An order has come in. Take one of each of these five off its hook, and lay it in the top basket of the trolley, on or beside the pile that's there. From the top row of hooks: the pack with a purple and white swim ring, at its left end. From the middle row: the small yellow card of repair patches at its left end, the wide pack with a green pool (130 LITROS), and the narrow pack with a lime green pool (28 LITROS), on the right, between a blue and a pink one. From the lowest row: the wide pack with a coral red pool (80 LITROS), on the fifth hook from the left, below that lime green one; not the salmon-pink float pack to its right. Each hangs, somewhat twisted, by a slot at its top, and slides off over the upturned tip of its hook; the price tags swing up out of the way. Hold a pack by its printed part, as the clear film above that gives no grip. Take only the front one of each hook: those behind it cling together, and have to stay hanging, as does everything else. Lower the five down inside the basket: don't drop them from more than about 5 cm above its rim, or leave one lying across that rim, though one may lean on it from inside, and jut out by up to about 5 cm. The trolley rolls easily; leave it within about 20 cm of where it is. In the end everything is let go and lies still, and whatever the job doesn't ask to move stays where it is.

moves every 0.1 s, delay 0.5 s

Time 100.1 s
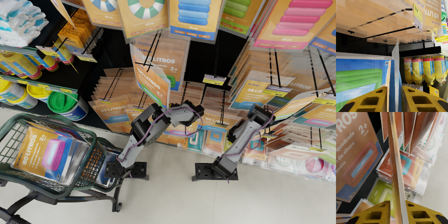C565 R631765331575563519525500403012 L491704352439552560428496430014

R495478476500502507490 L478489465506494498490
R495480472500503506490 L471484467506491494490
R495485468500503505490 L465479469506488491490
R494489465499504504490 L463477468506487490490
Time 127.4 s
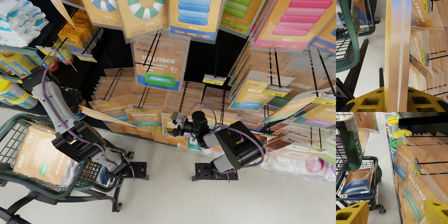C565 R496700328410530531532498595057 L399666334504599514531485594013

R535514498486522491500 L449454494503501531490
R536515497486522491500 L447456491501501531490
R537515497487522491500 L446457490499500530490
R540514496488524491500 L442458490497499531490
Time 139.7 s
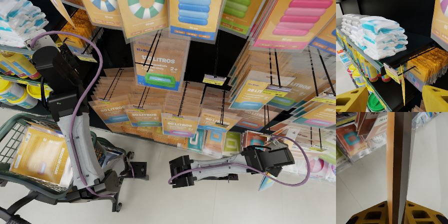C565 R612685275571570506557447438012 L401595354438505578578503562056

R501497500 L520483521507514504500
R500498500 L519484521507514504500
L518484521507513504500
L519485521506513504500
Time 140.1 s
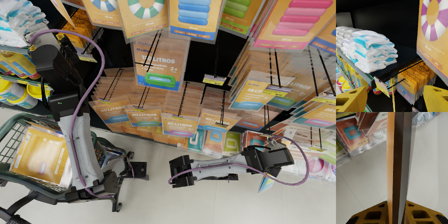C565 R611685274570571504559446440012 L405588356444495582583500556057

L519486521506513504500
L516489520505512503500
L514491520504511503500
L513494520503510503500
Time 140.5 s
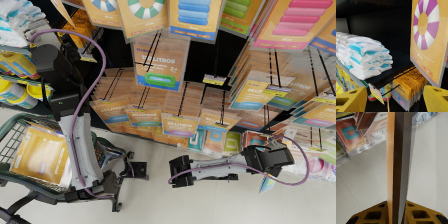C565 R611684274571571504558445441012 L407585357447490584585499553057

L513495520502510503500
L513496520502510502500
L512496520501510502500
L511497518501509502500
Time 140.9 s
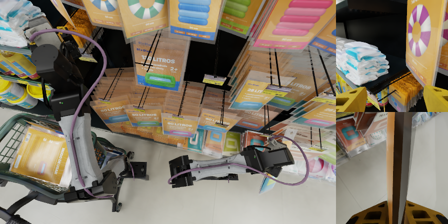C565 R611684274571570503558444441012 L409582357449487585586498551057

L509499513500507502500
L507499507500505501500
L505499502500503501500
L502499501
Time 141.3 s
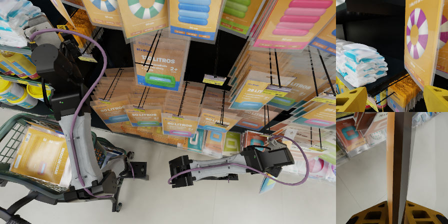C565 R611684274571570503558444441012 L410581358450485586587498550057

hold
hold
hold
L499502500
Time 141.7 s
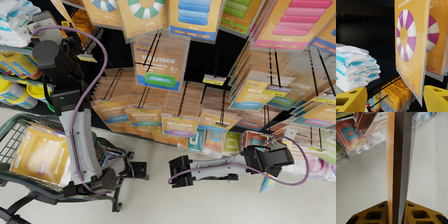C565 R611684274571570503558444440012 L412581362457484589590499543057

L499502500
L499502500
L498502500
L498502500
L498502500
L499502500
L499502500
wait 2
L504498506
L508495511
L515489520500499500500
L518485523
L510485526500496500500
L500488527500495500500
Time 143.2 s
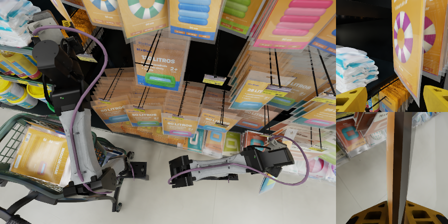C565 R611684274571570504558445440012 L413580363458483589591499542057

L489493527499495500500
L485496528499496500500
L483496525
L482496522
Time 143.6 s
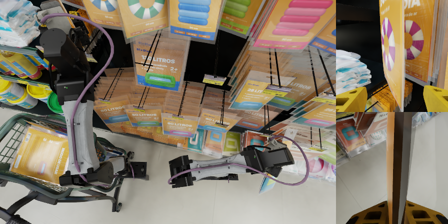C565 R611684274571570504558445440012 L419577370460483590591499540057

L481496517
L482496515
L485498511499503500488
L488499509499503499488
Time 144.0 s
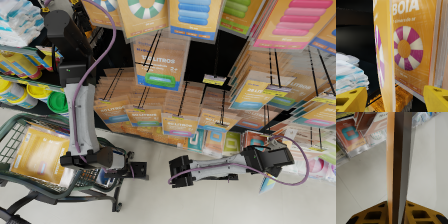C565 R611684274571570504558445440012 L417574380456482588590499544057

L495502506498503499460
L499502504499503499460
L500503503499503499470
L500503502499502499489
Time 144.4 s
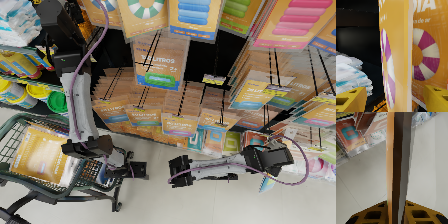C565 R611684274571570504558445440012 L410572386453482587588499547055

L500503502499502499492
L500503502499502499493
L500503502499502499493
L500496502
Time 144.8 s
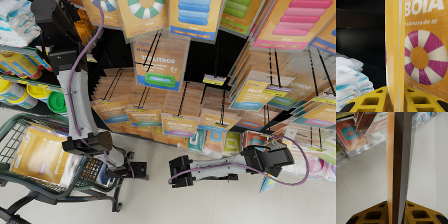C565 R611684274571570504558445440012 L408572387454482587589500546011

L500489502
L499488497
L498488489
L496485477503500500493
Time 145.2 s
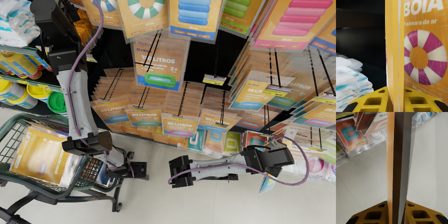C565 R611684274571570504558445440012 L408572387455482588589500546009

L495482470504499500493
L494478463504498500493
L494473459504498500493
L494469458505498500493
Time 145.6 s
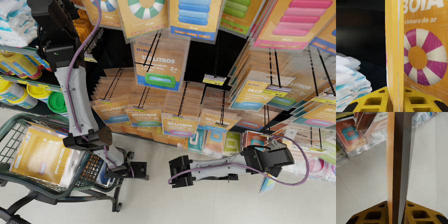C565 R611684274571570504558445440012 L408571389456486589590500544009

L494465456507498500493
L493462453509497500493
L492460450510496500493
L490462444511495500493
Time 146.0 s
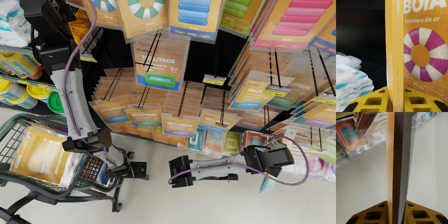C565 R611684274571570504558445440012 L406571385458488590591502542009

L489464440512495500493
L489471440512494500493
L491477447512494500493
L497482460511497501493
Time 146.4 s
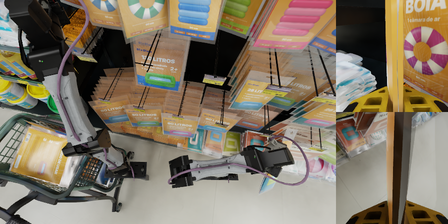C565 R611684274571570504558445440012 L405569379461493592592503539009

L502483473510500502493
L503483480510501503493
L503482482510501504493
L505480481511501505493
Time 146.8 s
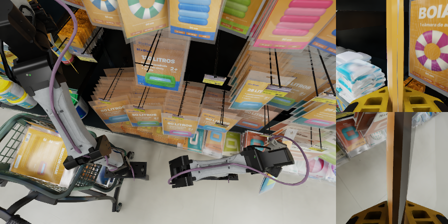C565 R611684274571570504558445440012 L401566366457492590590501543008

L506476480511500506493
L507474479512500506494
L506474479512500506494
L506475481512500506494
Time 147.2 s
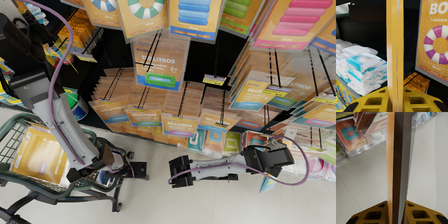C565 R611684274571570504558445440012 L398569359455494589589499545008

L506474484511500506494
L507472487511500506494
L507472488511500506494
L506473488510500506494
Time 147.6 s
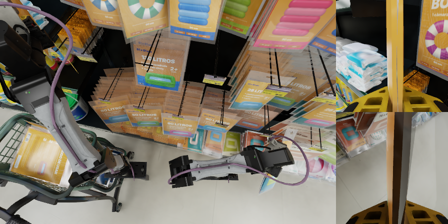C565 R611684274571570504558445440012 L398572357455495589589498545008

L506473488510499506494
L506475488510499505494
L504479491508499504494
L502486495506499503494
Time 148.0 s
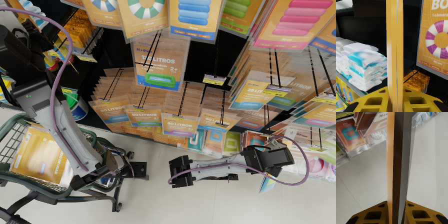C565 R611684274571570504558445440012 L398572356455494589590498544008

L499493499503499502494
L498500502
L497504503
L498505503
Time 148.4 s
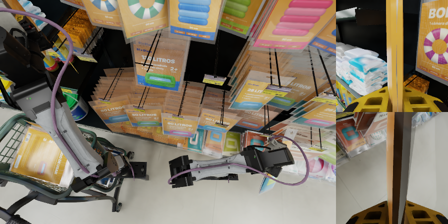C565 R611684274571570504558445440012 L399568353456488589590498544008

L498504502
L498503502
L498503502
L499503502
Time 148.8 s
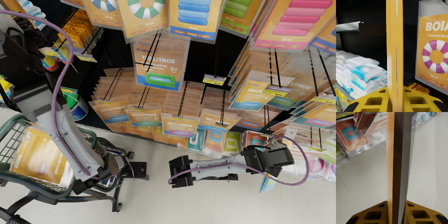C565 R611684274571570504558444440012 L400564352456482588590498544008

L499503502
L499503502
L499503502
L499503502
L500502501
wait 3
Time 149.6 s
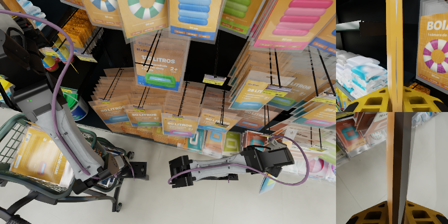C565 R611684274571570504558444440012 L399564352456482588589498545008

hold
hold
R498503497496497503490 L496505495498498498494
R495505493492495505490 L492512491496495496494
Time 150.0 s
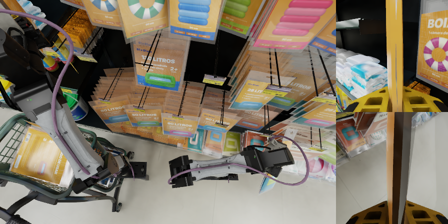C565 R611684274571570504558444440012 L399565353456483588589498545008

R491509489487492509490 L486523485493491493494
R486514486484489513490 L482530479491488491494
R483518488482485515490 L480536475488487490494
R481520490482482516490 L480538474488486490494
R480520495483479516490 L481540475487486489494
R480519498484478516490 L481543476486486489494
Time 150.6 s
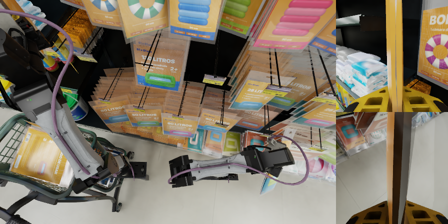C565 R611684273570571503560442444012 L398567352454486588589498546008

R480518501486477516490 L481543476486486489494
R480519503487476517490 L482544476486486489494
R480519505488475517490 L483543475485486490494
R479520507489474517490 L484541474486486491494
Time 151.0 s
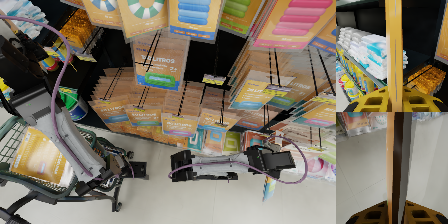C565 R608687269563578498571441462012 L391577346442501581581497558008

R479520509491473516490 L484541473486485491494
R479520512493473516490 L484542474485485491494
R479522515494472516490 L484541474485485491494
R479523518496472517490 L483541474485485491494
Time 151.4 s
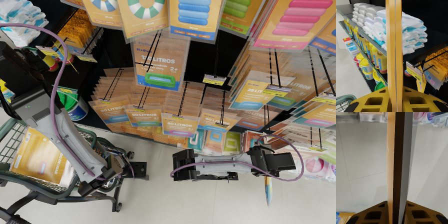C565 R605690269554584498583446487012 L385590341432519571572500569008

R477524520497472518490 L481544476484484491494
R476525521498472518490 L480547477483484490494
R473524524499472519490 L480548478483484490494
R471523525499473519490 L480547477483484490494
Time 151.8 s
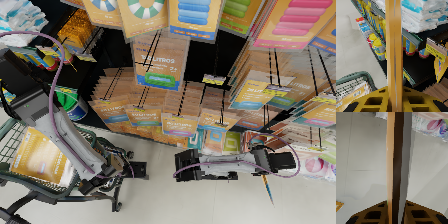C565 R602693270547588500588453509012 L380601335427534559564504577008

R467522527500473520490 L481546476484484491494
R464521527500474520490 L482544476484484491494
R459519528500476521490 L482544476484484492494
R455518528500477522490 L482544476483484492494
